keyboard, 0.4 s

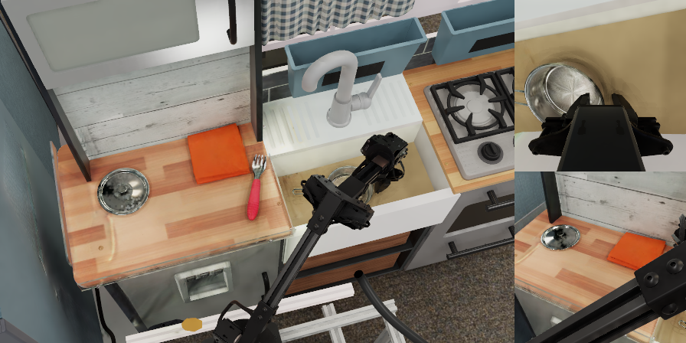R 225 1172 549, -12 99 -3, 99 12 10, 24. Camera 1100, 0 90 44, 100 0 0

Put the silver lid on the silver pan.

> a2 r27 z2
